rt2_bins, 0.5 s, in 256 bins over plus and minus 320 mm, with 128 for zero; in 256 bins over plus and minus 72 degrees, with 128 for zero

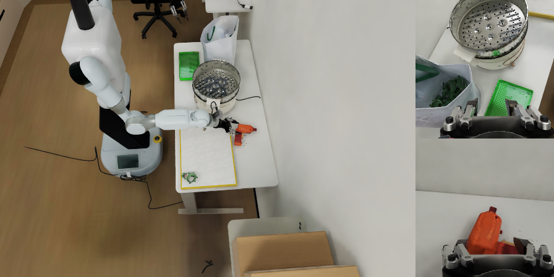R 724 -266 55, 81 6 -59, 8 -100 0, 74. L 430 306 393, 33 -33 -88, -91 -38 -20, 44. Camera 469 -1011 1415, 4 45 -89, 100 -8 0

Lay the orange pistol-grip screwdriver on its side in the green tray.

0 148 130 115 128 128 128 63 128 128 128 128 128 128 127
